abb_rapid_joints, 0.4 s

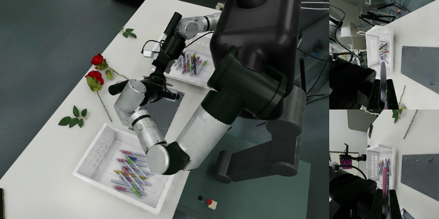R joints -26 -39 29 -117 -62 49 -42, 305 -1 235, 24 78 -57, -2 -58 -81, 10. L joints -36 41 -30 -101 95 66 -113, 271 13 237, -18 -83 -53, 2 53 -85, 10. Camera 38 609 1007, 19 -52 -84, -94 -35 0
T_ROB_R: MoveAbsJ [-26.4,-39.2,29.4,-116.7,-62.3,49.3,-42.5], vmax, fine, tool0;
T_ROB_R: g_MoveTo 9.6;
T_ROB_L: MoveAbsJ [-35.9,41.0,-29.8,-100.9,95.3,66.2,-112.9], vmax, fine, tool0;
T_ROB_L: g_MoveTo 9.6;

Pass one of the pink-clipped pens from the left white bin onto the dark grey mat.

T_ROB_R: g_MoveTo 0.0;
T_ROB_L: MoveAbsJ [-35.9,41.0,-29.8,-100.9,95.3,66.3,-112.9], vmax, fine, tool0;
T_ROB_L: g_MoveTo 24.6;
